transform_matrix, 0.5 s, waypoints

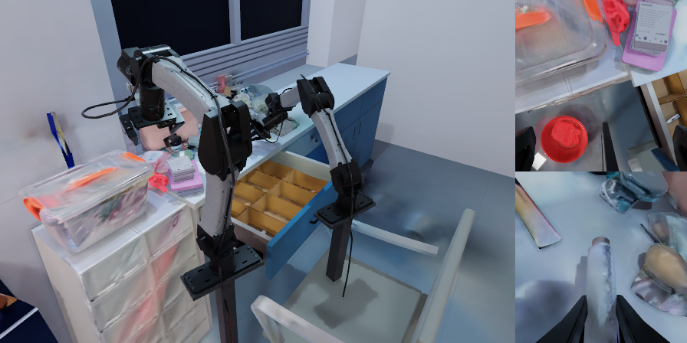R 545 -195 56, 39 71 -59, 92 -25 31, 22. L 271 276 308, 45 -1 -89, 1 -100 2, 98. Camera -552 489 702, 70 -47 -54, -56 -83 0
right matrix: -0.070 0.918 0.391 0.545 0.658 -0.252 0.709 -0.195 0.750 0.307 -0.587 0.056; gripper: 0.022
left matrix: 0.894 0.011 0.449 0.271 0.019 -1.000 -0.013 0.276 0.449 0.020 -0.893 0.308; gripper: 0.098

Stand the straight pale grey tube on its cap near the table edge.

right matrix: -0.029 0.941 0.338 0.535 0.840 -0.161 0.519 -0.199 0.542 0.299 -0.785 0.072; gripper: 0.011
